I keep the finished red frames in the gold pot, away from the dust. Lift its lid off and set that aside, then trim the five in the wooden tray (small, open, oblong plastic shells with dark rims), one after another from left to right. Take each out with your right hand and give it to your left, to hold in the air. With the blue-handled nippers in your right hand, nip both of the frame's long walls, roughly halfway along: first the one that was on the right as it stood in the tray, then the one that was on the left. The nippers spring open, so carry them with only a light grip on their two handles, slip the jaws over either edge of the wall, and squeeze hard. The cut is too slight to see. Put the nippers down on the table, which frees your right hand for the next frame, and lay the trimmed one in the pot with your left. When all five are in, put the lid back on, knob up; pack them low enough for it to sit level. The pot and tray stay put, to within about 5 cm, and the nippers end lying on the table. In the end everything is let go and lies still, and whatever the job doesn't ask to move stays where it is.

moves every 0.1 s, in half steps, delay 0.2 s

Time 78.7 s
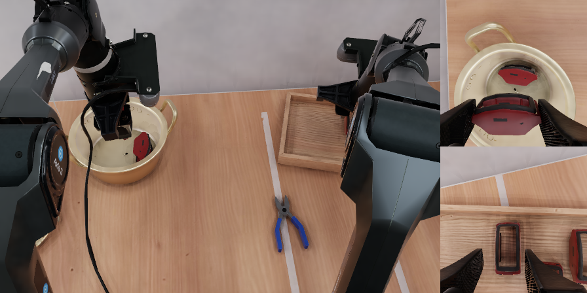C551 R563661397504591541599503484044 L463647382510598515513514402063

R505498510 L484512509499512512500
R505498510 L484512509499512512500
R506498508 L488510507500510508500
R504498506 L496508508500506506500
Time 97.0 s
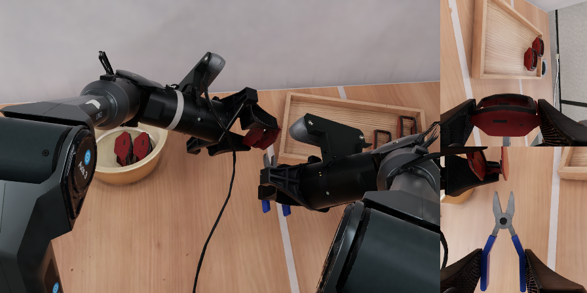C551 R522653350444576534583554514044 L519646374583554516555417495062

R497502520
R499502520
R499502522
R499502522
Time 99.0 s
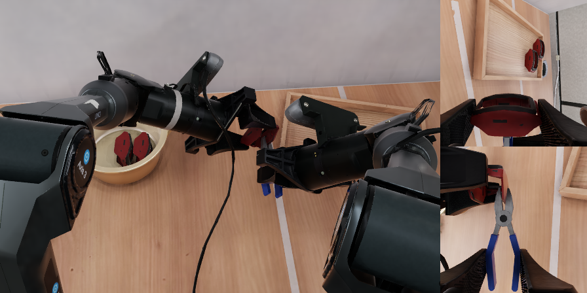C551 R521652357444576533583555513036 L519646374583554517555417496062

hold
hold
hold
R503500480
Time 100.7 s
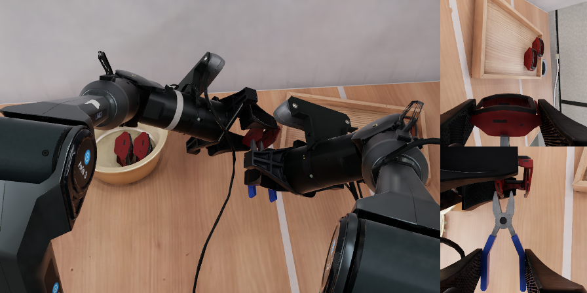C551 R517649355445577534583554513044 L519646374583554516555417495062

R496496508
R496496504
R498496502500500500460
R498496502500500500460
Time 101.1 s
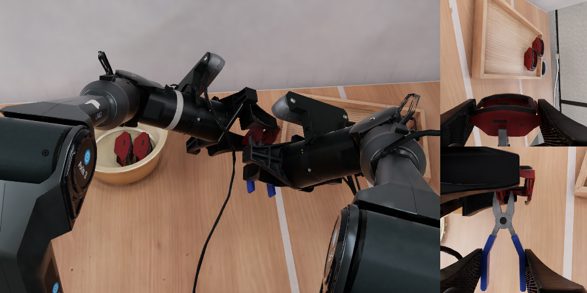C551 R517649356445577533583554513044 L519646374583554516555417495062

R498496502500500500465
R498496502500500502465
R500496502500500502465
R500496502
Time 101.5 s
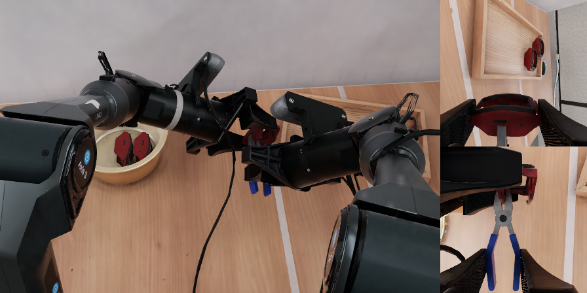C551 R516649356445577533583554514035 L519646374583554517555417496062

R498496502
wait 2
R498498502500500500514
R498498502500500500507
R500498500500500500505
hold
R498504496
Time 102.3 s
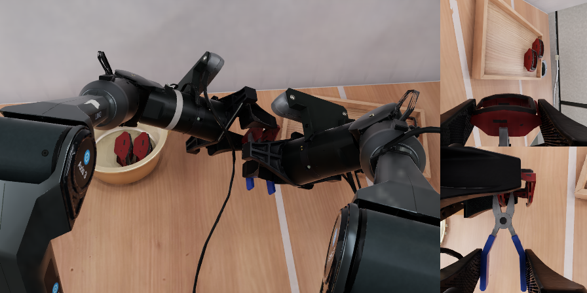C551 R517648357445577533583554513044 L519646374583554517555417496062

R498504496
R502508466
R505510436
R503510434
R512522455499498488500
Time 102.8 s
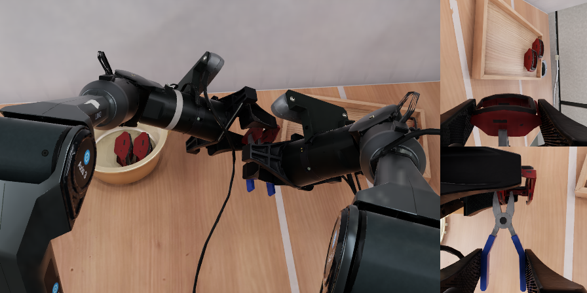C551 R517649353445577533583554513044 L519646374583554517555417496062

R521536473495498472500
R533546484494498462500 L484496503512510507500
R537552490494500456500 L466494506523520515500
R538552492494500456500 L454490508531526522500
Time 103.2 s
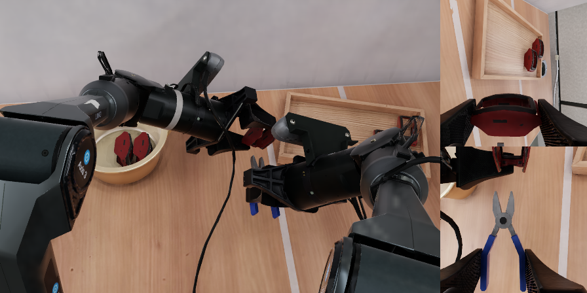C551 R519653347452582531588546513044 L519646374583554516555417494062

R538552492494498456500 L447486509533528524500
R538552492494498456500 L447486509533528524500
R538554492492500456500 L448486507533530526500
R538564492494500458500 L448486507533530526500
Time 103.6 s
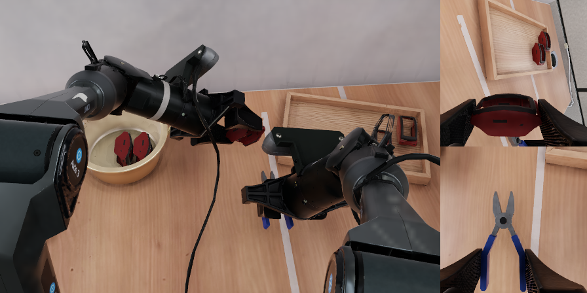C551 R524660347473592527596524514044 L511645375578561514562427472062

R536572494494500462500 L445486509533530528500
R526558495497500474500 L445486509533528528500
R514540499501500486500 L443486509531528530500
R506522500 L443486509531528530500
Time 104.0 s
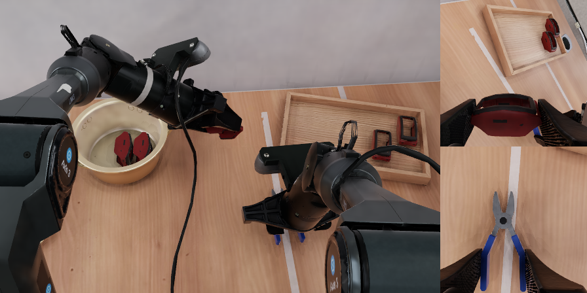C551 R529671345492597523599505514044 L503643376571569513565443449062

R504514500 L443486509528526531500
R502510498500500498522 L443486511528526533500
R502508498500498498522 L443486511526526533500
R508478502500500498512 L447488511524522531500
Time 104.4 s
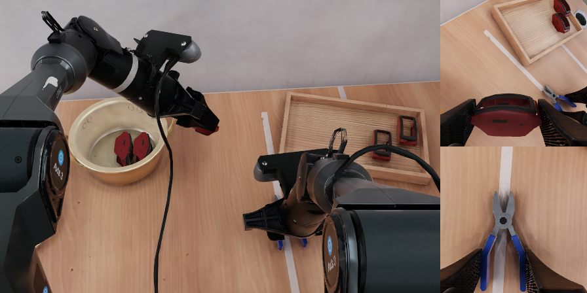C551 R530673345494597524599503513053 L494642378561578514563463431062

R514448507502502498500 L451488510521520527500
R519424511 L458490508519518525500
R537426526504508498500 L459488510517516525500
R552438539506510498500 L459488510517516525500
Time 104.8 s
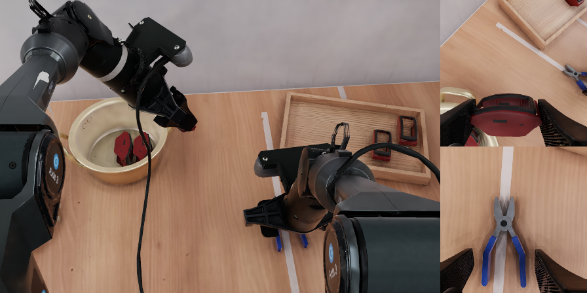C551 R530667346494597524599503513065 L486640379550585516557482420062

R562448547508512498500 L457488510517514525500
R544466532506506498500 L472490509511510517500
R546486534506508498494 L470496508509510518500
R554498541506510498494 L467500510509512520500
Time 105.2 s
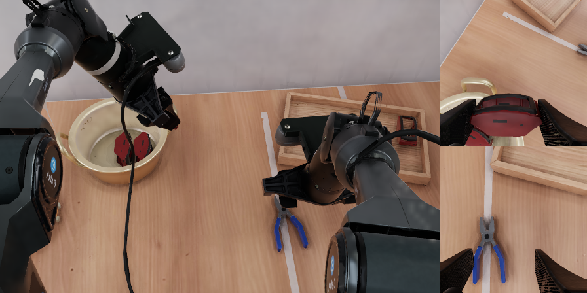C551 R539658354496596529600502508065 L480639379540590519551495414062

R567500553508514498488 L461504510509514524500
R552498545508510498488 L472504509507510518500
R552498547510512498488 L470508508505512518500
R558500551510512498493 L465514510505514520500
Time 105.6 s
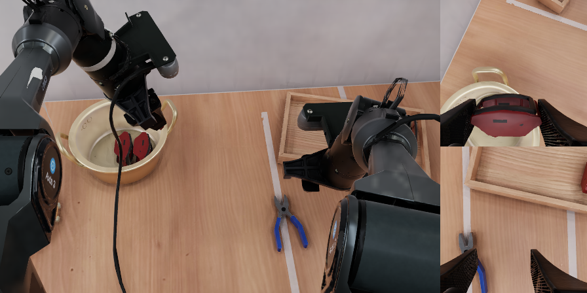C551 R547658360497595530600502502051 L475640380532593519545504411062

R571500562512514499500 L459518512507518522500
R554500549510510498500 L469516510503512518500
R554500547510512498500 L469520510501512518500
R560500551510514498500 L465522510501512520500
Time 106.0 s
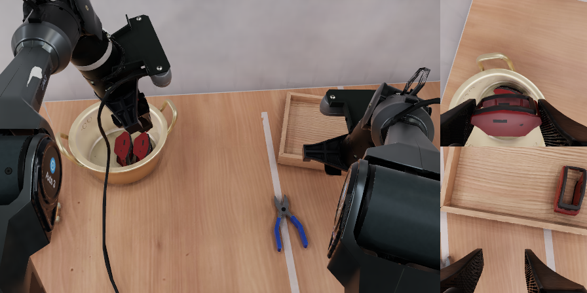C551 R555659367499594534600503496044 L470641380524595519534510407062

R573500560512516497500 L461524512501516524500
R556498547510512497500 L471520513501512518500
R554496545510510497500 L471520513499512518500
R552498543508510498500 L471518513499512518500
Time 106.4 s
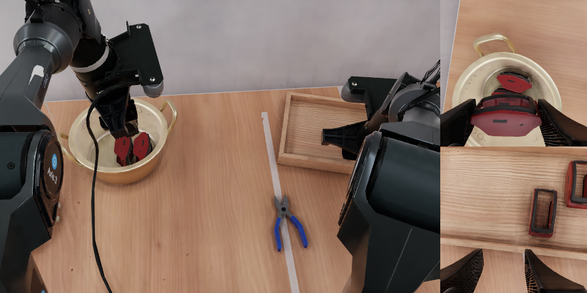C551 R564660375502593538599503489044 L465644380515597517526513404062

R554498545508512498500 L471518513499512518500
R550498541508510498500 L473518511499512516500
R542498532508510498500 L479516511499510512500
R531496522506508498500 L488512509500506508500
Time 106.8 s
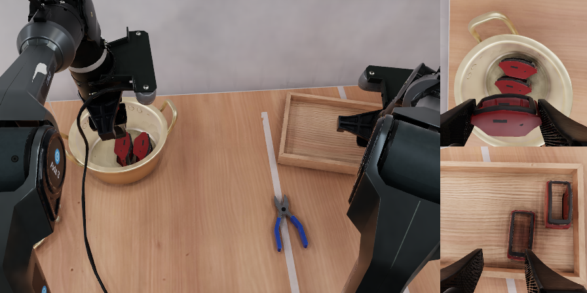C551 R570660381503592540599503484044 L461646381507599515518514403062

R519496513504504496500 L485512511500506510500
R512494507 L481512511500508510500
R510496504 L481514511499510512500
R510496504 L481514511499510512500
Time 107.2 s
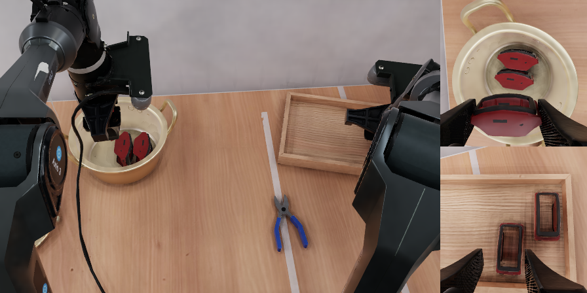C551 R573660383504591541598503483044 L458647382503599515513514402062

R510496504 L481514511499508512500
R510496504 L481514511499508512500
R508496502 L486514509500508510500
R506498500 L492510510500506506500
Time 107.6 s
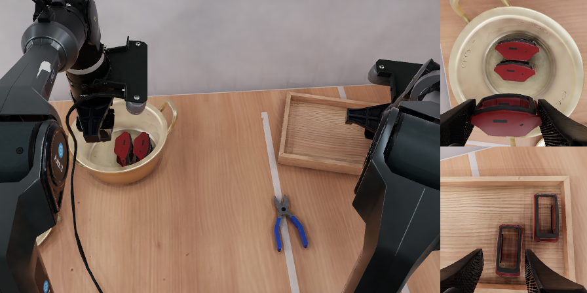C551 R573660384505590542598503482044 L455649382498599513507513401062

L496508510
L498506508
L500506508
L500506508
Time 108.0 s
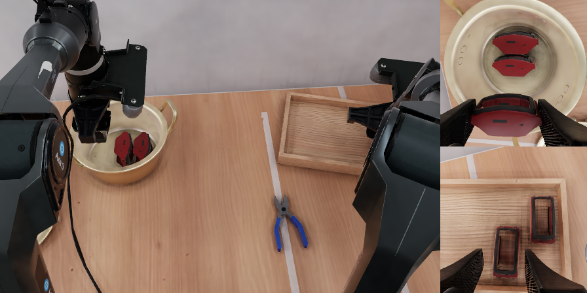C551 R574660384506590543598502482044 L454649382497599512504513401062

L500506508
L500504508
L500502506
L500500506
L502500504
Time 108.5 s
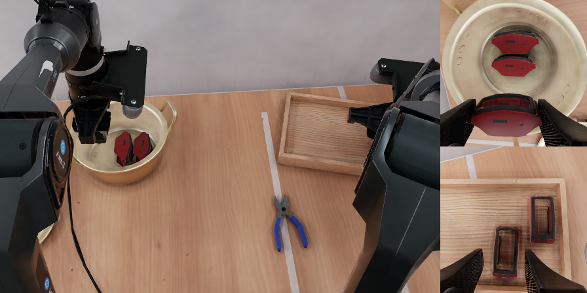C551 R574660384506590543598502482044 L454650382496599512504512401062

hold
hold
hold
hold
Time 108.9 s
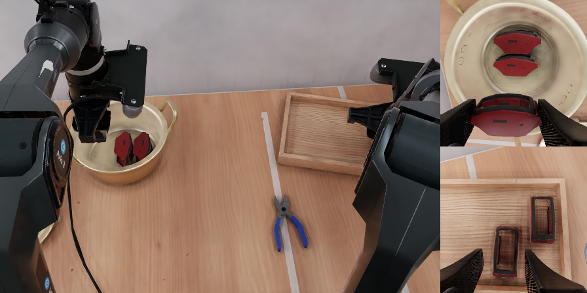C551 R574660384506590543598502482044 L454650383496599513504513401062

hold
L498530500494500506500
L494560498485498513500
L494558498485498511500
R500518506500504500500 L496566494482498509500
R501534512500508500500 L498572494478500505500
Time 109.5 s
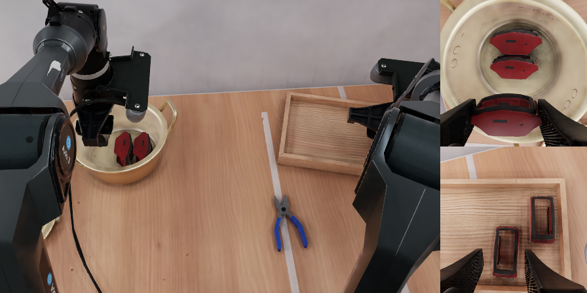C551 R574660384506590543598502482044 L454657383491599507503508400062

R501534512500508500500 L500558496482500503500
R498530508 L500544496488500501500
R494528506 L500530496
R492524504 L502520498
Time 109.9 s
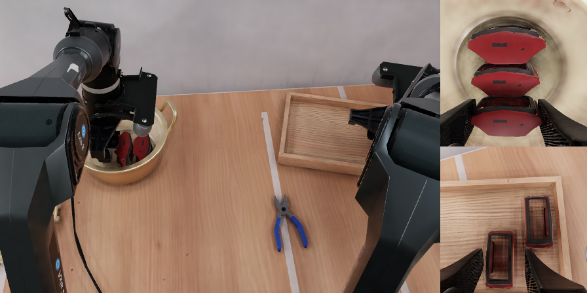C551 R576664386508590543597502477044 L454667383490599498503499400062

R490518502 L502516496
R488512499 L500512494
R488508499 L500510492
R488508497500498502494 L500510490498498500514
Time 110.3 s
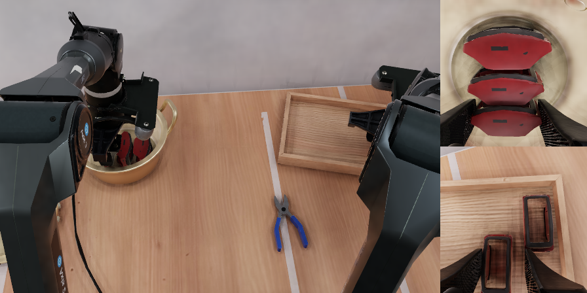C551 R577666387509590543597502476044 L454669384489599499503499400062

R488508497498498502494 L500508490496498500508
R488508497498498502488 L500508490
R488506497498498502488 L500506490
R492504498500500502488 L500504492
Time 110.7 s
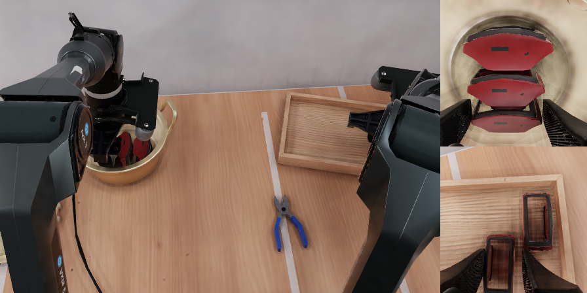C551 R576666387509590543597502477035 L454669383489599499504499400071

R496502498500500502488 L500502494
R496502498500500502488
R496502498498500502494
R498502498498500500494
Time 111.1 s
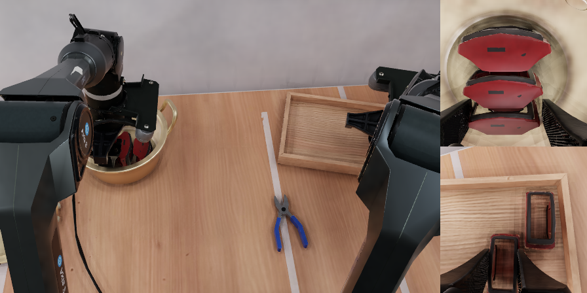C551 R576667387508590543597502477029 L454670383489599498504498400071

R496458498500500502494 L500452500510502495500
R492416496500500504504 L502402502522502491500
R474412497503496510500 L516384501527502485500
R464418500509494514500 L532390500525502479500
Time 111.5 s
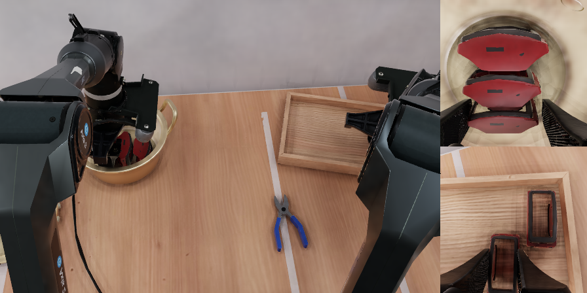C551 R574665385505591541597505477029 L454665383490600502503502400071

R454438502511490521500 L540408494517502475500
R466458502509492516500 L530442492509502482500
R466466500509492516500 L545458490505502478500
R462468500511492519500 L561462491505504474500
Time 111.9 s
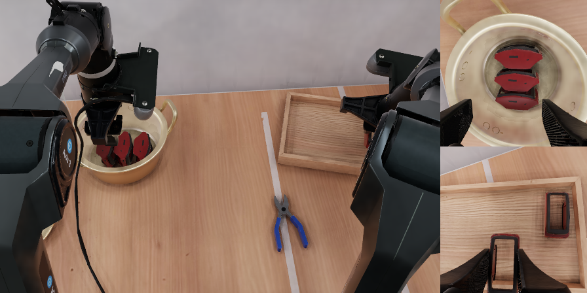C551 R567656385494590543597515481029 L460650383501599513503513401071

R454468496511492523500 L579460488506504468500
R466474494509494516500 L563466489505506476500
R466474494509494518500 L569470487503506474512
R462474494511494521500 L575472486501506472512
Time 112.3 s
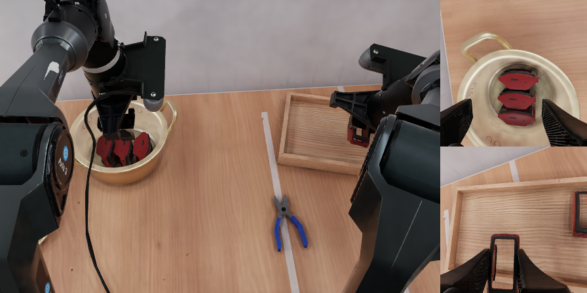C551 R559653384483587546595526486029 L469646382514598516504516401071

R452472494511492523500 L589470484502508468507
R464474494509494516500 L569472487501506474500
R464474494509494518500 L571474487501506474500
R458474494511492521500 L577474486501506472500
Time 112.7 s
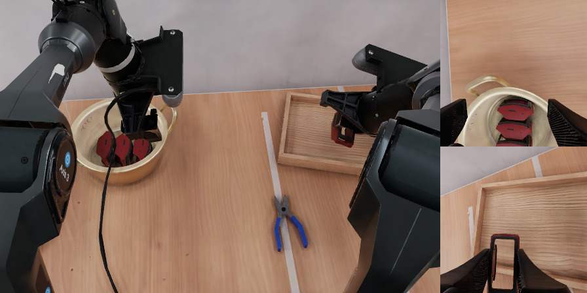C551 R553651383472583549592537490029 L480644381528595516504515401082

R450472494511490525500 L591472484502508468500
R464474496509492518500 L571474489503506474500
R464472496509494518500 L571474489503506474500
R460472494511492521500 L577472492503504470500
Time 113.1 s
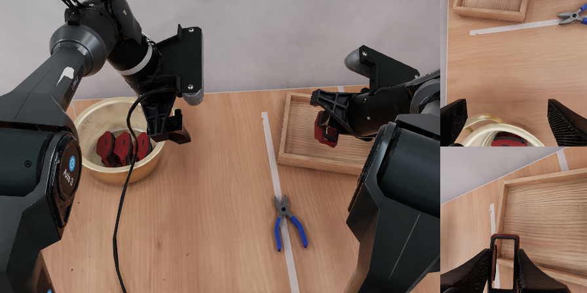C551 R545649382460577550587548495029 L492642378541590513503513401082

R450470492511492523500 L588470492504506466500
R462474494511492519500 L568474495503504474500
R462472496511492519500 L570474495503504474500
R458472496511492519500 L570478495503504472500
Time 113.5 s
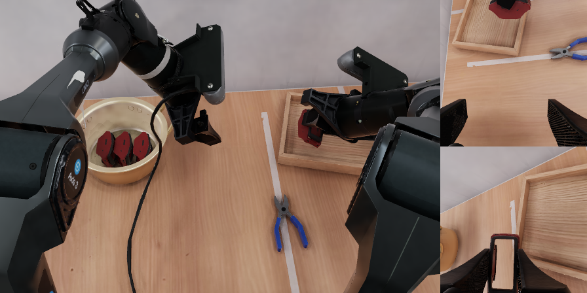C551 R538647381450570551581558499029 L504639376554583511502512401082

R456472494511492521500 L572480496503504472500
R460474494509492518500 L566482497503504474500
R470476497509492512500 L546488500501502482500
R470476499509492512500 L526492503500500490500
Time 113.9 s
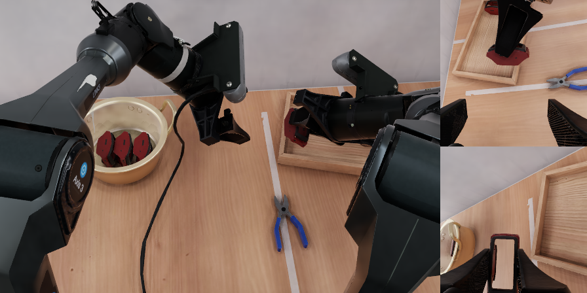C551 R533646380442563552575566503029 L514637375565576510501513401082

R470478499509492512500 L510494504500498494500
R468478496507492512500 L506494506
R472480497507494512500 L504494504
R474482497507494510500 L504494504
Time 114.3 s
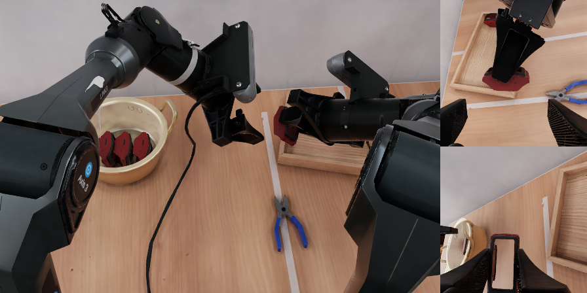C551 R529644380437558552570571506029 L517637374567574510501512401082

R476482497507494510500 L502496504
R476482497507494510500 L502498502
R478482497505494510500 L500498502
R482484499506494506500
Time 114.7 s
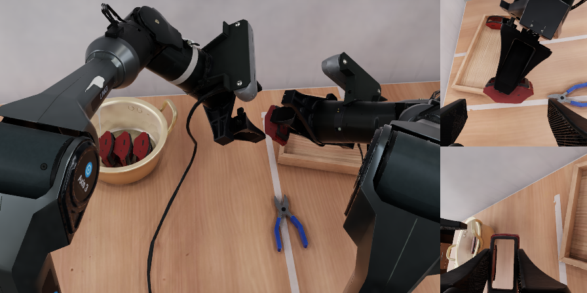C551 R525643379434554552567574508029 L518636375568573510502512401082

R488486499504496504500
R492488500504496502500
R494488500
R496488500
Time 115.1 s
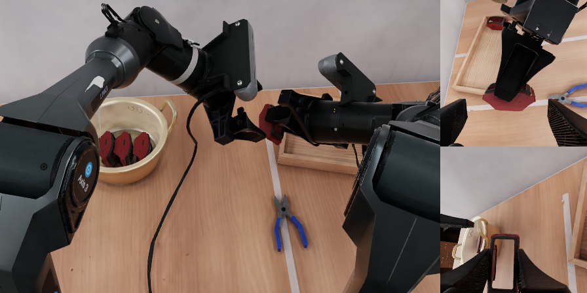C551 R524643379432552552565575509029 L518636375568572511502513401082

R496488500
R498490500
R498492502
R500494502
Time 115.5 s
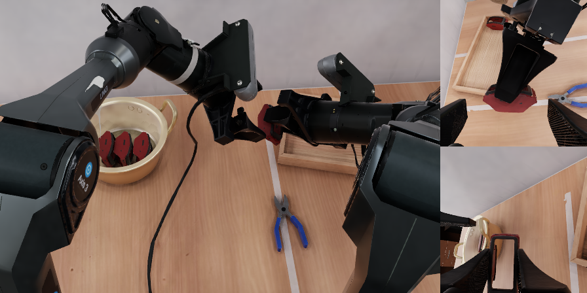C551 R523642379431551551564576510029 L518636375568572511502513401082

R502494502
R502496502
R502496502
R502496502
R502498502
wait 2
